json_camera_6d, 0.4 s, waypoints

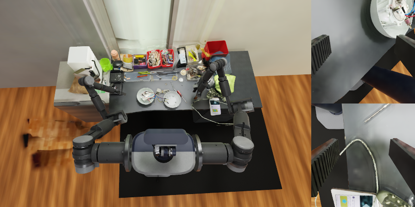R 315 -69 1303, -16 49 86, 0 -87 50, 59. L -270 -79 1311, 61 19 77, 75 17 -64, 72. Camera 1355, 1 -31 -95
{"right": {"position": [0.315, -0.069, 1.303], "rotation": [-0.987, -0.082, -0.136, 0.003, -0.866, 0.500], "gripper": 0.059}, "left": {"position": [-0.270, -0.079, 1.311], "rotation": [0.252, -0.967, 0.042, 0.749, 0.167, -0.641], "gripper": 0.072}}

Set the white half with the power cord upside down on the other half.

{"right": {"position": [0.279, -0.066, 1.313], "rotation": [-0.830, 0.330, -0.450, -0.513, -0.767, 0.384], "gripper": 0.043}, "left": {"position": [-0.246, -0.071, 1.335], "rotation": [0.379, -0.867, -0.323, 0.501, 0.486, -0.716], "gripper": 0.063}}
